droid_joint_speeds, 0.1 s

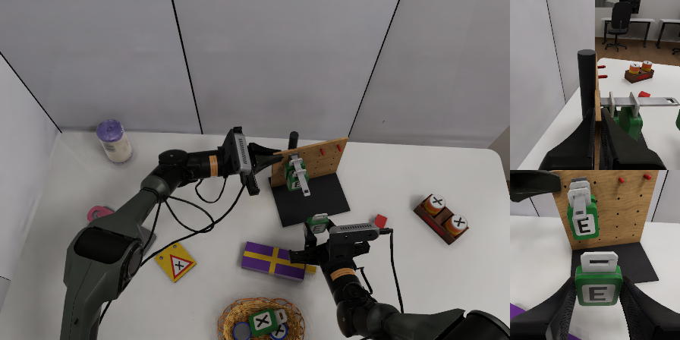R joints 37 111 -34 31 -49 -5, 379 -108 107, 87 23 -44, 22 -97 -9, 44. L joints -15 143 -106 83 -59 -59, 521 -12 161, 29 -94 -20, -96 -29 0, 5. Camera 76 8 942, 46 3 -89, 5 -100 -1

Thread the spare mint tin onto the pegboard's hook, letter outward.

[-0.14, 0.13, -0.24, -0.15, 0.09, -0.11, 1.00, 0.00, 0.00, 0.00, 0.00, 0.00, 0.00, 1.00]
